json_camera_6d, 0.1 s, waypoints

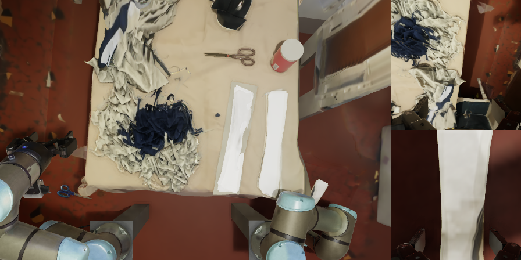R 711 494 2034, -2 9 100, -83 -55 4, 88. L -368 12 851, -1 -40 92, -100 1 -1, 87. Camera 2080, 2 -10 -100
{"right": {"position": [0.711, 0.494, 2.034], "rotation": [-0.551, 0.830, -0.088, -0.835, -0.549, 0.038], "gripper": 0.088}, "left": {"position": [-0.368, 0.012, 0.851], "rotation": [0.003, 0.917, 0.398, -1.000, 0.007, -0.009], "gripper": 0.087}}

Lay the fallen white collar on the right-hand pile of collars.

{"right": {"position": [0.710, 0.492, 2.036], "rotation": [-0.552, 0.829, -0.088, -0.834, -0.551, 0.035], "gripper": 0.088}, "left": {"position": [-0.368, 0.012, 0.851], "rotation": [0.003, 0.917, 0.398, -1.000, 0.007, -0.009], "gripper": 0.087}}
